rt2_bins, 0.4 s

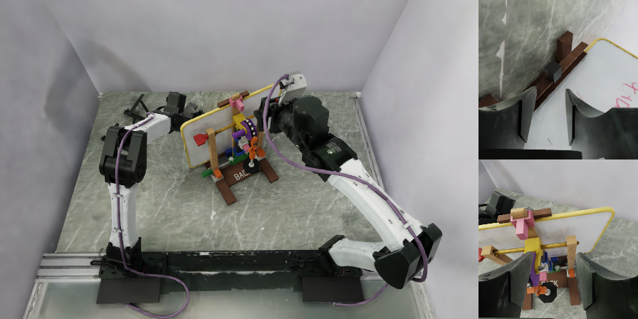R 342 -101 358, 89 41 -21, 40 -91 -8, 60. L 449 58 75, 24 -76 -61, 32 -53 79, 39. Camera -180 -11 963, 51 -2 -86, -1 -100 1

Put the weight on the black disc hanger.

0 145 94 131 148 148 110 24 128 128 128 128 128 128 137
